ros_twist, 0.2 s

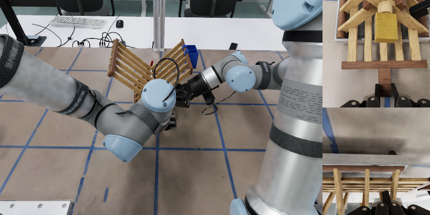R 475 -38 71, -16 82 -55, -98 -19 0, 0. L 358 3 53, 40 4 -92, 9 -100 -1, 18. Camera -88 -10 630, 70 -1 -72, 0 -100 1

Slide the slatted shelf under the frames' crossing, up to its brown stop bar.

right_twist: {linear: {x: 0.000, y: 0.000, z: 0.000}, angular: {x: 0.00, y: 0.00, z: 0.00}}
right_gripper: {position: 0.000}
left_twist: {linear: {x: 0.037, y: 0.003, z: 0.000}, angular: {x: 0.00, y: 0.00, z: 0.00}}
left_gripper: {position: 0.000}
